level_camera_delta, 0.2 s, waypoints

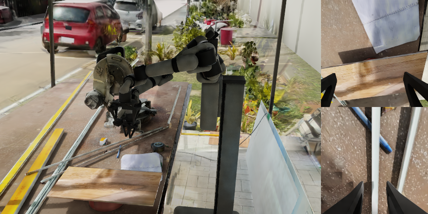R -181 787 1690, -11 99 -12, -75 0 66, 30. L -164 577 1404, -3 100 -8, 96 1 -29, 89. Camera 853, 0 34 94, 100 0 0

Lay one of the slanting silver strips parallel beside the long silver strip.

R497502494499501501500 L500500500500500500501
